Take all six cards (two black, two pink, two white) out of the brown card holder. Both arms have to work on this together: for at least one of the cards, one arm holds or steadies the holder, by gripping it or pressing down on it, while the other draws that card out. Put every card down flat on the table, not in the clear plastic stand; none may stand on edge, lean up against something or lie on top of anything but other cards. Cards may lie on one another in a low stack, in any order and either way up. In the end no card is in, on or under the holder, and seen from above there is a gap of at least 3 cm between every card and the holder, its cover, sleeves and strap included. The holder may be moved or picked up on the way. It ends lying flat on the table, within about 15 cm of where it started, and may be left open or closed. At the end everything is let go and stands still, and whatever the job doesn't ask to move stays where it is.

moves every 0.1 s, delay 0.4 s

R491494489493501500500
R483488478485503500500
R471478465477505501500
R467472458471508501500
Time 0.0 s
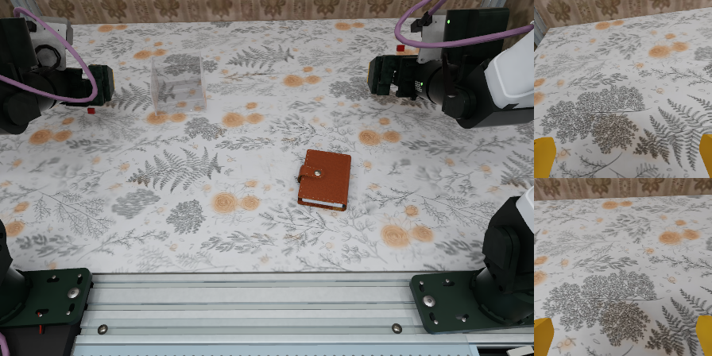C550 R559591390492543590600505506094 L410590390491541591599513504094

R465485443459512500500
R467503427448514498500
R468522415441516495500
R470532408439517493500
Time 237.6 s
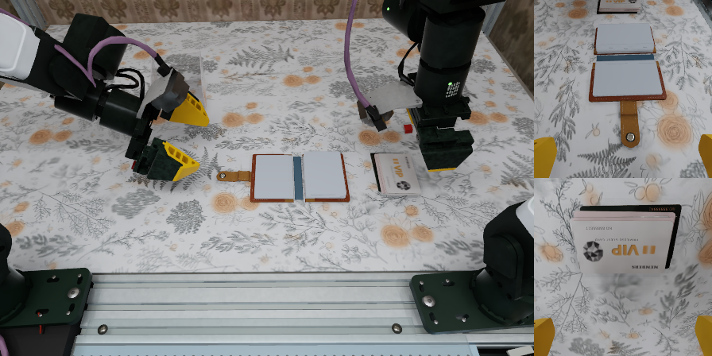C550 R556594346514599499502501600093 L473594347586551496496499400093

hold
hold
hold
hold
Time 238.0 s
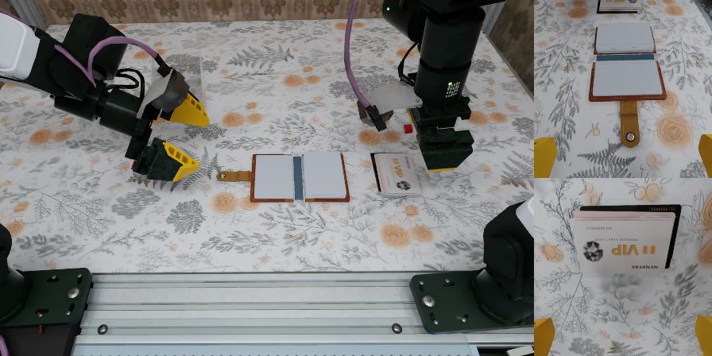C550 R556594346514599499502501600093 L473594347586551496496499400093

hold
hold
hold
hold
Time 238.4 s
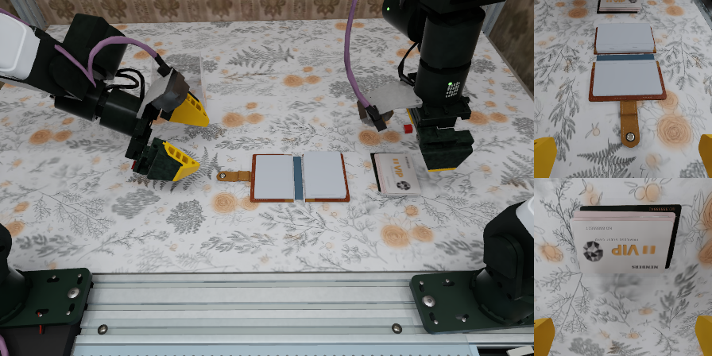C550 R556594346514599499502501600093 L473594347586551496497499400093

hold
hold
hold
hold
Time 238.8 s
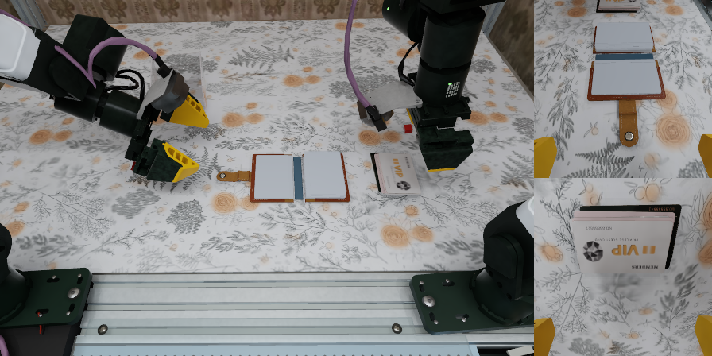C550 R556594346514599499502501600093 L473594346586551496497498400093

done
